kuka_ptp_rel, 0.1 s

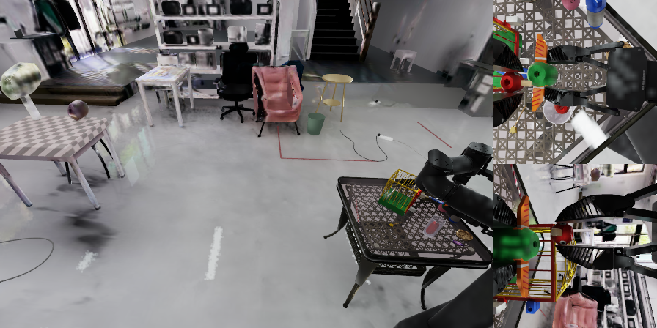R joints 29 -35 33 -135 -7 2 -22, 338 -49 182, 92 39 -5, 39 -92 -1, 35. L joints -99 23 -92 -116 3 29 -89, 351 -30 250, 1 1 -100, -44 90 0, 24. Camera -163 1197 1055, 77 -23 -59, -29 -96 0

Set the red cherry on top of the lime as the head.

R: GRIP(0.0)
L: PTP_REL {A1 -0.19, A2 -0.50, A3 0.22, A4 0.05, A5 0.13, A6 0.58, A7 -0.19}
L: GRIP(0.0)
